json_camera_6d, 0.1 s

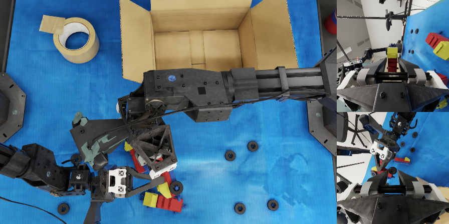R -52 77 586, -17 52 84, -47 -79 39, 27. L -20 145 624, 100 1 2, -2 23 97, 31. Camera 789, 2 -21 -98
{"right": {"position": [-0.052, 0.077, 0.586], "rotation": [-0.865, 0.332, -0.376, -0.473, -0.789, 0.392], "gripper": 0.027}, "left": {"position": [-0.020, 0.145, 0.624], "rotation": [-0.006, 0.973, -0.230, -0.023, 0.230, 0.973], "gripper": 0.031}}

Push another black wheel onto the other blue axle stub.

{"right": {"position": [-0.054, 0.088, 0.617], "rotation": [-0.869, 0.334, -0.364, -0.470, -0.785, 0.404], "gripper": 0.016}, "left": {"position": [-0.020, 0.145, 0.624], "rotation": [-0.006, 0.973, -0.229, -0.024, 0.229, 0.973], "gripper": 0.017}}
